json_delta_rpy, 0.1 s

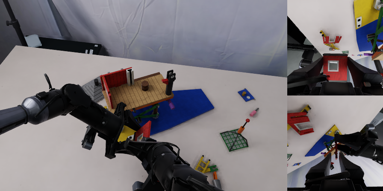R 229 -28 209, 65 38 -65, 0 86 50, 23. L 259 16 163, 0 -70 -71, 100 5 -5, 71. Camera -16 -55 734, 60 10 -79, 16 -99 0

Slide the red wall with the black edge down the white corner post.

{"right": {"position": {"x": 2.2, "y": 0.9, "z": -2.1}, "grip": 0.24}, "left": {"grip": 0.30}}
